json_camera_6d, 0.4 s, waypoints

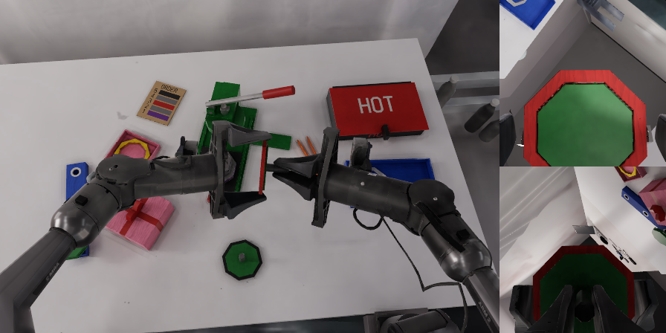R 53 4 631, -89 -24 38, -6 91 42, 12. L 15 1 631, 93 -10 34, 6 -90 -43, 99. Camera 860, 0 -42 -91
{"right": {"position": [0.053, 0.004, 0.631], "rotation": [0.447, -0.350, 0.823, -0.060, 0.907, 0.418], "gripper": 0.012}, "left": {"position": [0.015, 0.001, 0.631], "rotation": [-0.350, -0.418, 0.838, 0.060, -0.903, -0.425], "gripper": 0.099}}

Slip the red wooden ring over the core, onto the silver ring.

{"right": {"position": [0.053, 0.004, 0.629], "rotation": [0.441, -0.357, 0.823, -0.060, 0.904, 0.424], "gripper": 0.000}, "left": {"position": [0.015, 0.000, 0.631], "rotation": [-0.349, -0.418, 0.839, 0.060, -0.903, -0.425], "gripper": 0.100}}
